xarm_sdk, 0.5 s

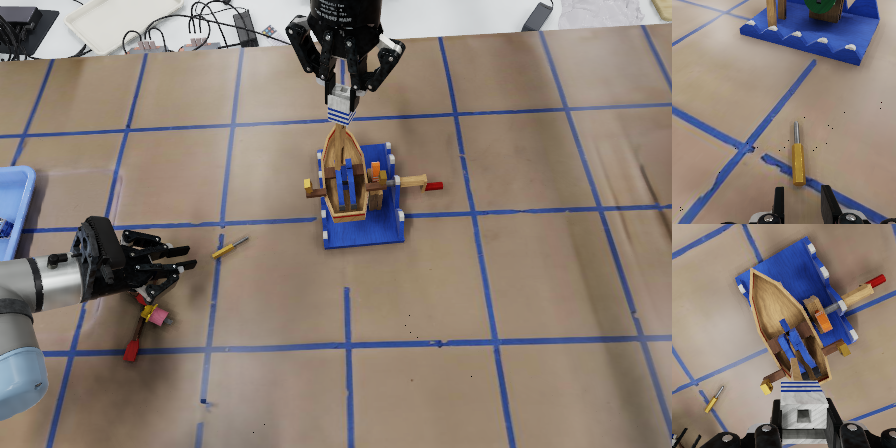R 586 -11 302, -12 7 -99, -41 -91 -1, 31. L 463 278 55, 39 -64 -67, -86 -52 0, 29. Camera 226 -16 698, 41 4 -91, -2 -100 -5
right.set_servo_cartesian([585.8, -10.6, 301.9, -179.4, 8.0, -24.3])
right.set_gripper_position(298)
left.set_servo_cartesian([463.3, 278.5, 54.5, -179.7, -48.0, -59.1])
left.set_gripper_position(281)

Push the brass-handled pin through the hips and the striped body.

right.set_servo_cartesian([602.9, -6.5, 280.9, -179.9, 4.6, 4.0])
right.set_gripper_position(5)
left.set_servo_cartesian([463.3, 278.5, 54.4, -179.7, -48.0, -59.1])
left.set_gripper_position(278)
